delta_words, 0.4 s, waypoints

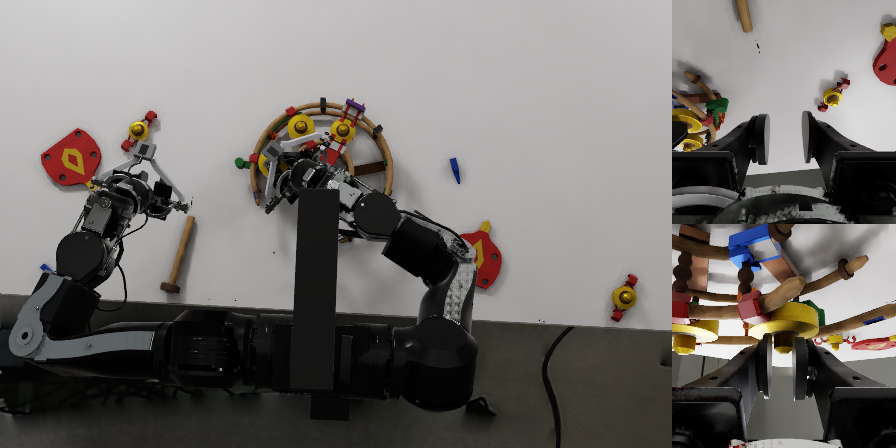R -112 1474 339, -57 66 49, -65 0 -76, 16. L -310 1412 287, 12 89 44, -96 -1 28, 30. Camera 1560, 0 99 15, 100 0 0

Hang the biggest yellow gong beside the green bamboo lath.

R down 1 away 3 cw 2 close 16 L right 0 tipaway 0 open 1
